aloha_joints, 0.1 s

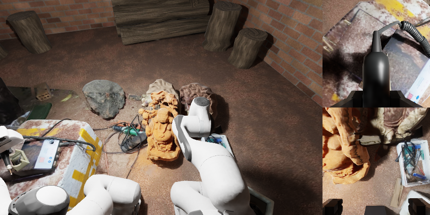R joints 0 -39 1 -158 0 121 45, 338 -193 473, 3 -2 -100, 1 -100 2, 77. L joints -7 -35 70 -114 34 104 52, 108 716 573, 2 7 -100, 72 -69 -3, 28. Camera -123 -29 1259, 63 3 -78, 5 -100 0
[-0.119, -0.603, 1.229, -1.996, 0.593, 1.811, 0.910, 0.36, -0.007, -0.674, 0.018, -2.754, -0.008, 2.115, 0.790, 0.99]

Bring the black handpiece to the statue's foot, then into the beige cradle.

[-0.146, -0.581, 1.282, -2.016, 0.567, 1.878, 0.843, 0.00, -0.007, -0.674, 0.018, -2.754, -0.008, 2.115, 0.790, 0.99]
